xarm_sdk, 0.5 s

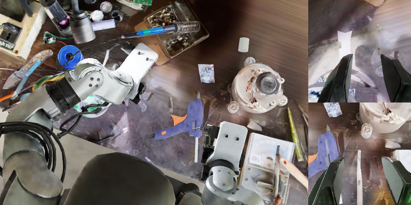R 232 -114 89, 66 8 -75, 12 -99 0, 44. L 278 108 28, 31 -10 -95, -25 -97 2, 34. Camera 111 -7 1017, 14 6 -99, 39 -92 0
right.set_servo_cartesian([231.9, -114.5, 89.1, 180.0, -41.5, 7.0])
right.set_gripper_position(458)
left.set_servo_cartesian([277.7, 107.9, 27.7, 179.0, -18.9, -14.3])
left.set_gripper_position(356)

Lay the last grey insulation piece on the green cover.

right.set_servo_cartesian([232.0, -114.4, 89.1, 180.0, -41.6, 6.9])
right.set_gripper_position(460)
left.set_servo_cartesian([282.0, 120.7, 24.5, 179.5, -18.7, -14.5])
left.set_gripper_position(359)
